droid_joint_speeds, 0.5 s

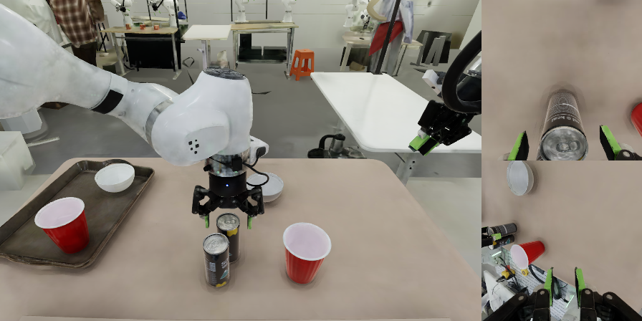R joints 11 -11 -29 -116 23 91 -29, 454 -447 251, -9 53 -84, 14 -83 -54, 30. L joints -30 3 -22 -123 2 126 -51, 347 -9 103, 0 0 -100, 0 -100 0, 84. Camera -90 -35 569, 83 0 -55, 0 -100 1

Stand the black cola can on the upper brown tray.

[0.00, 0.00, 0.00, 0.00, 0.00, 0.00, 0.00, 0.64, 0.00, 0.02, 0.00, -0.02, 0.01, 0.04, -0.01, 0.47]
